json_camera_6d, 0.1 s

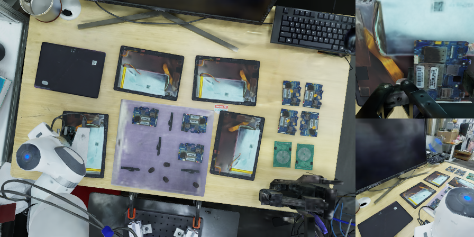R -385 93 1091, 0 -1 100, -11 99 1, 66. Camera 1103, 0 1 -100
{"arm": {"position": [-0.385, 0.093, 1.091], "rotation": [0.994, 0.106, 0.002, -0.106, 0.994, 0.009], "gripper": 0.066}}

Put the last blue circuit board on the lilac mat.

{"arm": {"position": [-0.383, 0.093, 1.082], "rotation": [0.994, 0.106, 0.001, -0.106, 0.994, 0.009], "gripper": 0.045}}
